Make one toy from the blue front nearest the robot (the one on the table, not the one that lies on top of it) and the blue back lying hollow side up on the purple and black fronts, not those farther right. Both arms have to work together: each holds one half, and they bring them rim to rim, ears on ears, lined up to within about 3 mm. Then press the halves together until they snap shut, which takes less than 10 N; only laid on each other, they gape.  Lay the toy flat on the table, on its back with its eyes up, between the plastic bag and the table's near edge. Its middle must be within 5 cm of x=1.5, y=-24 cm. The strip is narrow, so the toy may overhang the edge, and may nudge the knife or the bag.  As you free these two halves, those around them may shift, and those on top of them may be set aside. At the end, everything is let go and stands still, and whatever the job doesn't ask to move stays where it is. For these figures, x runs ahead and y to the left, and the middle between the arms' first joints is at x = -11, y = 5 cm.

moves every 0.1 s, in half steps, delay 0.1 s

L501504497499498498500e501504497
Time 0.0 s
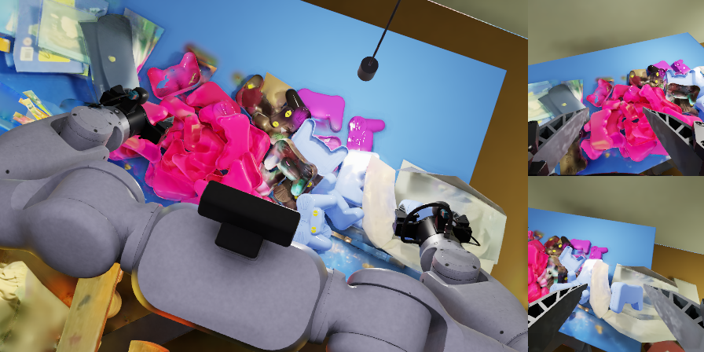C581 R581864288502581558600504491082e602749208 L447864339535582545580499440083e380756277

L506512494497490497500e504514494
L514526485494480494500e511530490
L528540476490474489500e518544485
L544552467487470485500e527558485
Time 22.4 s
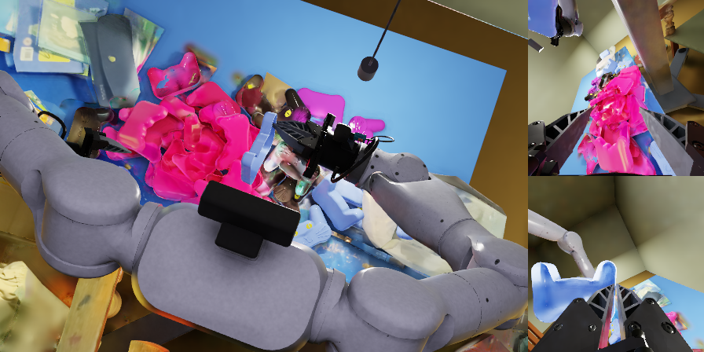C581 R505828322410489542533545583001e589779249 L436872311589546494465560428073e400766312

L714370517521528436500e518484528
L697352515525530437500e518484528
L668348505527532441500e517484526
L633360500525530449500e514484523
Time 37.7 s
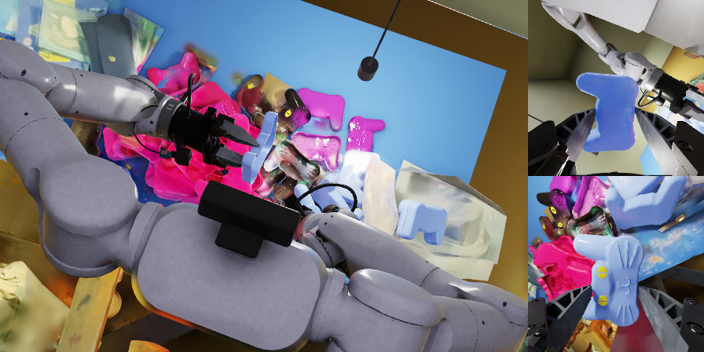C581 R513885284468592523549537421057e588783232 L500826308592488462494590457057e408762321

R473414534530492545490e527464455
R478400528530492547490e526462458
R483386518528492547490e527458460
R490378508526490546490e525456462
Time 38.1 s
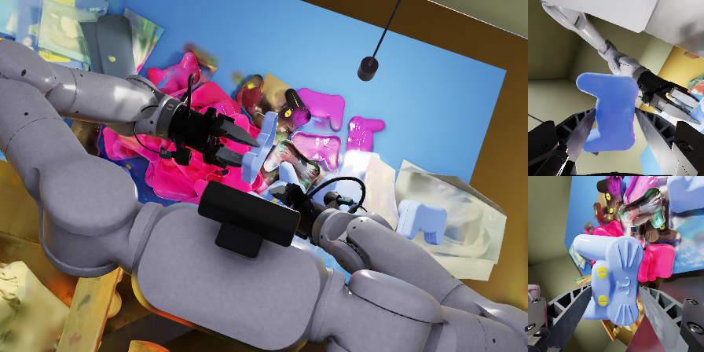C581 R506866291437568538535568436057e593776224 L500826308592488462494590457057e408762321

R496374501524492547490e522456465
R503374495521492544490e520458470
R506380487518492540490e518458473
R510388486515494537490e516462478
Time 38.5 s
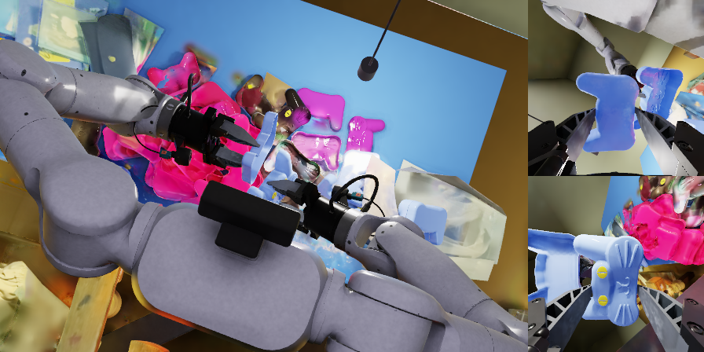C581 R504839292417536542512586451057e597768217 L500826308592488462494590457057e408762321

R514404485511494532490e513466483
R515420487508494525490e511472488
R511442490504496518490e508478491
R508466491502498512490e504488494
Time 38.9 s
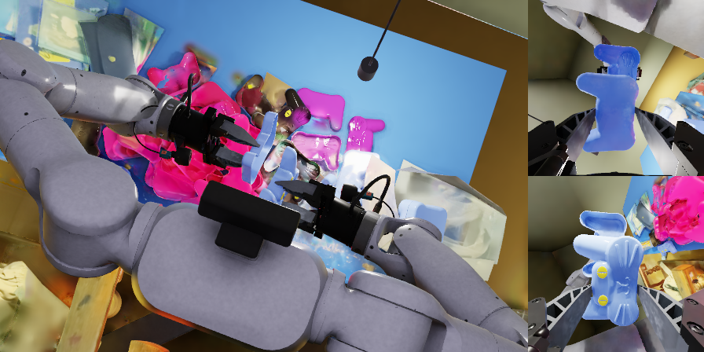C581 R506820289410514541495591458057e599762214 L500826308592488462494590457057e408762321

R503486497e501494497
hold
hold
hold
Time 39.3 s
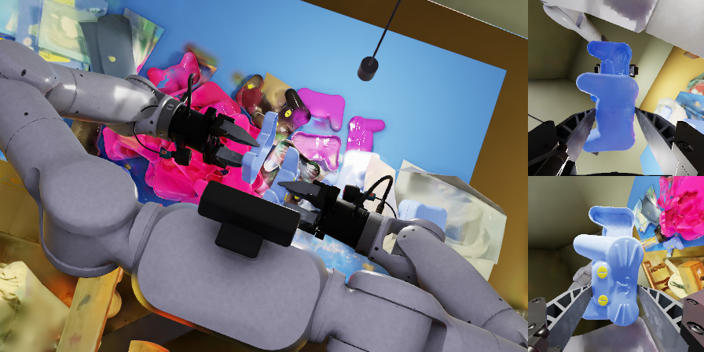C581 R507817289409510540492591459057e600761214 L500826308592488462494590457057e408762321

hold
R501504510
R501510521499498498490
R499512530
R498510532
R497512530
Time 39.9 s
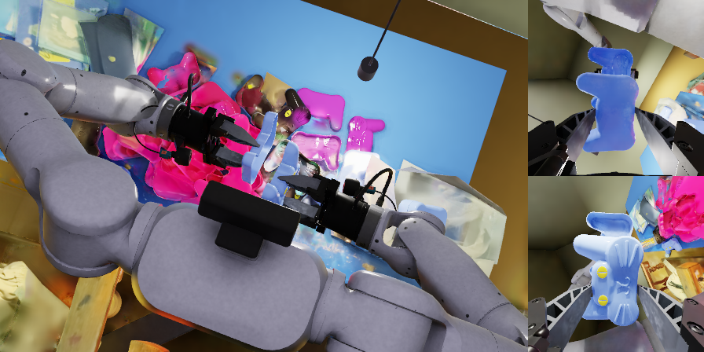C581 R507819292409511539493590458057e599763215 L500826308592488462494590457057e408762321

R497510528503498501490
R499508528
R498508526
R498506520
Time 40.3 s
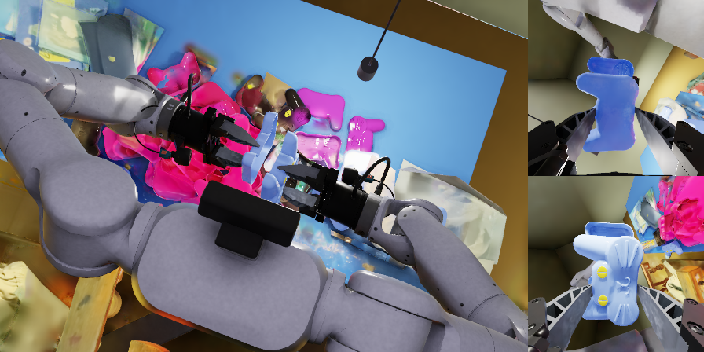C581 R507822297408511538493591458057e597768218 L500826308592488462494590457057e408762321

R497504518
R497504518
R496504518
R497504516
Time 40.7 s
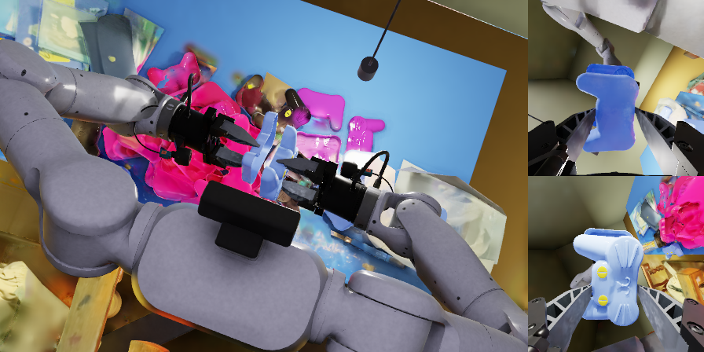C581 R506823300408511538493591458057e596770220 L500826308592488462494590457057e408762321

R496504514
R496504514
R497502511e503502514
R494500508e503500514
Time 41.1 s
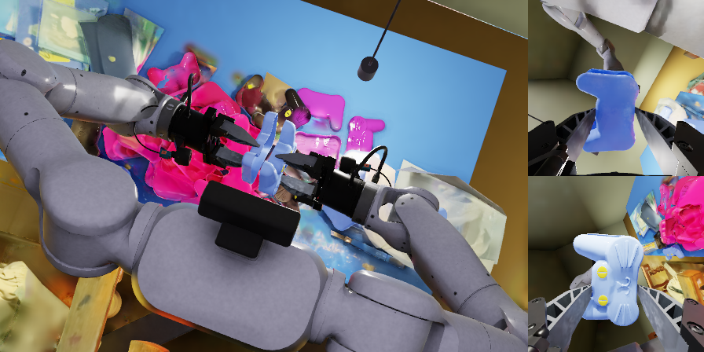C581 R506824302408511538493591459057e595772221 L500826308592488462494590457057e408762321

R496502508
R496502508
R494502506
R494502506
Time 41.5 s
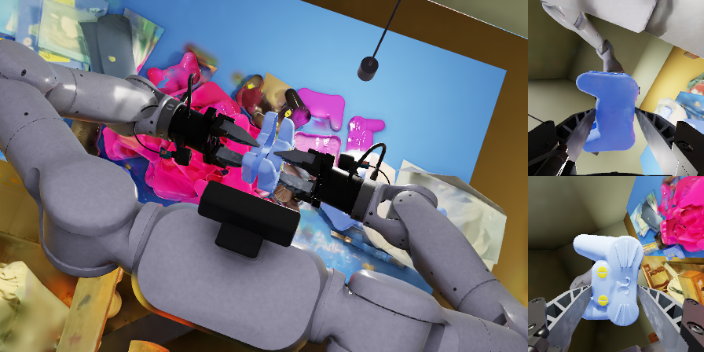C581 R505824303408511538493591459057e595772223 L500826308592488462494590457057e408762321

R495502504
R495502504
R493502504
R491502505
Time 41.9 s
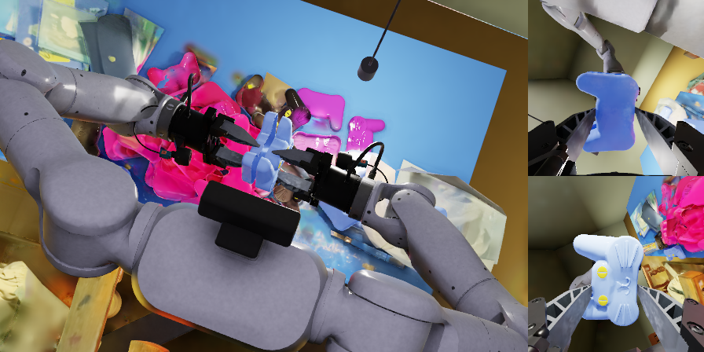C581 R504824304408511538493591459057e595773223 L500826308592488462494590457057e408762321

R491500503
R492500503
R492500503
R491500503
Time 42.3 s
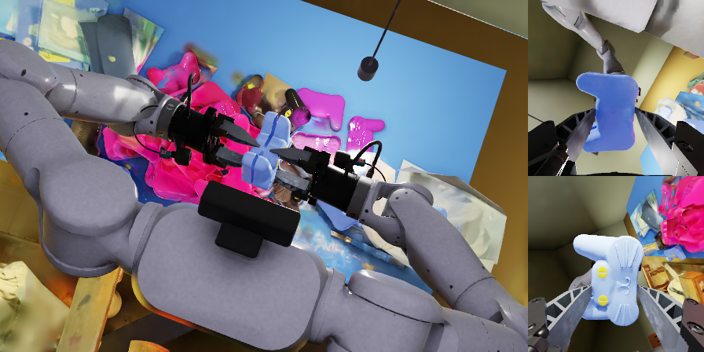C581 R503825304408511538493591459057e595774224 L500826308592488462494590457057e407762321

R491500503
R490500501
R494500500
R496500499e504496507
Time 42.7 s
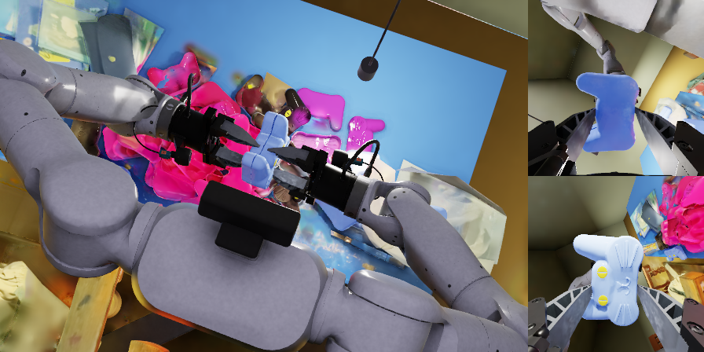C581 R503825305408511538493591459057e594774224 L500826308592489462494590457057e407762321

R496500499e504496507
hold
hold
hold
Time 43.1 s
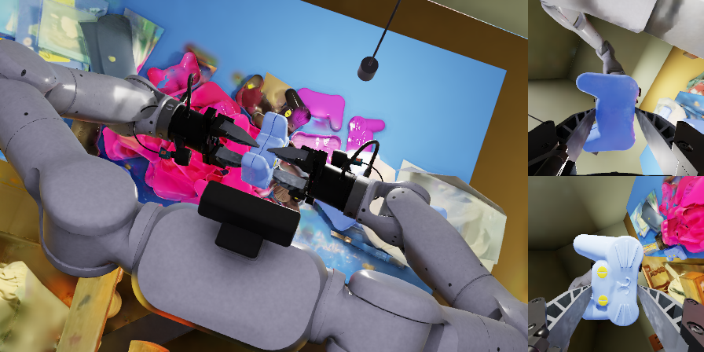C581 R502825305408511538493591459057e595774225 L500826308592489462494590457057e407762321

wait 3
L500498500500500500522
L500498500500500500522
L500500500500500500518
hold
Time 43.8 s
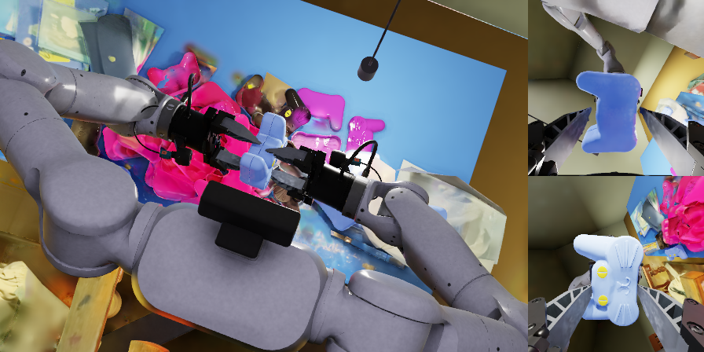C581 R502825304408510538493591459057e595774225 L500825308592488462494590457076e407762321

hold
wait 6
R518498496504496494490e510486499
R556494484515488480490e528456495
R597490468524478465490e544422487
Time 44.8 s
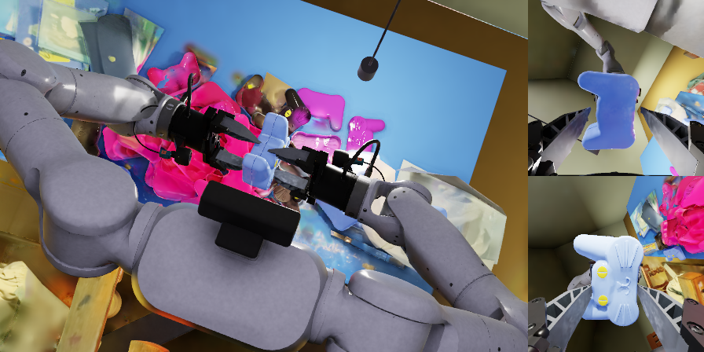C581 R504825304408512536497592461057e596771224 L500826308592489462494590457077e407762321

R625488456526472458490e548402480
R623486457522474459490e539404477
R590488472513484470490e523430482
R540492489504494486490e509466491
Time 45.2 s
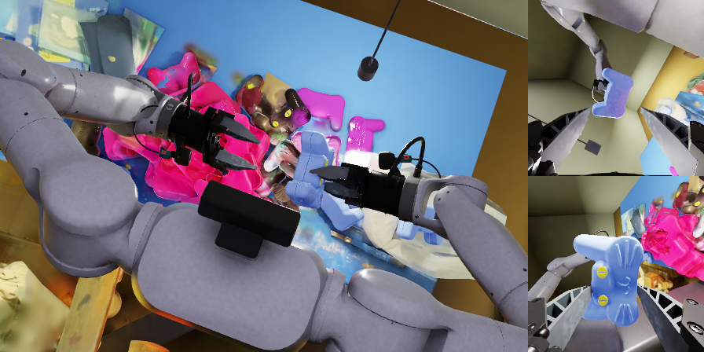C581 R525823295408531523526594478057e604756221 L500826308592489462494590457077e407762321

R509498497
hold
hold
hold
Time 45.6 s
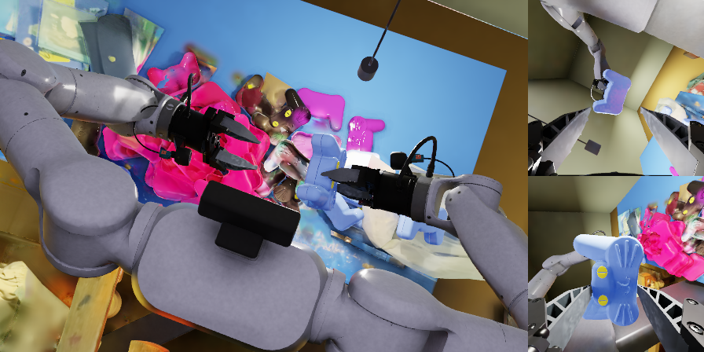C581 R528822295409535523530593480057e605753220 L500826308592489462494590457077e407762321

R499506496499498498490e500502500
R500524487500494494490e499504503
R500548475499490485490e499508504
R500570462499488479490e499510509
R503590453499484473490e497514511
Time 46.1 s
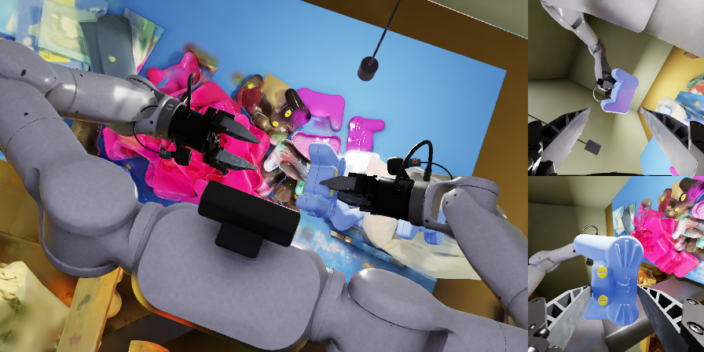C581 R529829291411542518539590481057e604754221 L500826308592489462494590457077e407762321

R508606441500478468490e496518514
R513614432501472464490e496520518
R523620423502468461490e496520520
R533622422506464460490e496520520
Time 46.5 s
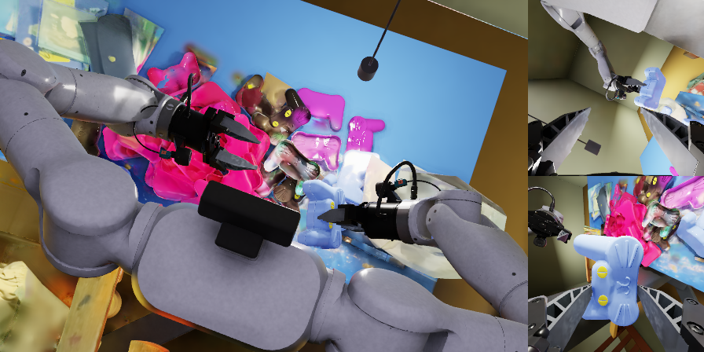C581 R532851277422563503562578491057e604756224 L500826308592489462494590457077e407762321

R543620420507460458490e495520523
R552614422511456458490e496520525
R558604428514452460490e494518527
R567596436515448461490e495518529
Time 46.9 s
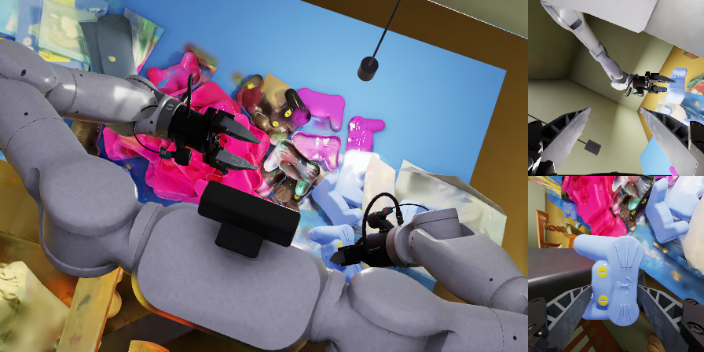C581 R542875260447584488582554518057e603760228 L500826308592489462494590457077e407762321

R570584449516446465490e493518530
R571574460519444468490e493516530
R566562472520444472490e495514529
R561550480520444477490e494512527
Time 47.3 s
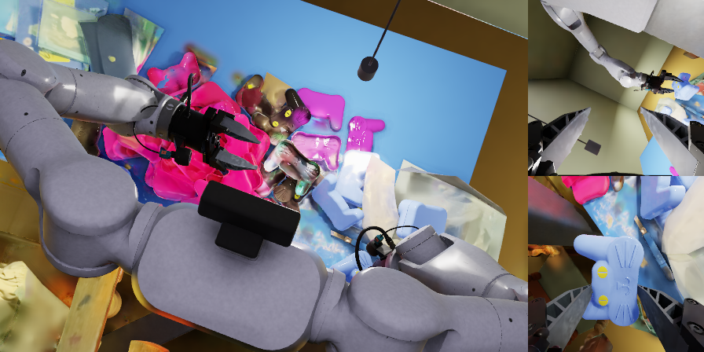C581 R557892250476596485578529556057e602763233 L500826308592489462494590457077e407762321

R554542491519446481490e494510527
R547534497518450485490e496508525
R539526502515456489490e495506523
R531518504512462492490e496506520
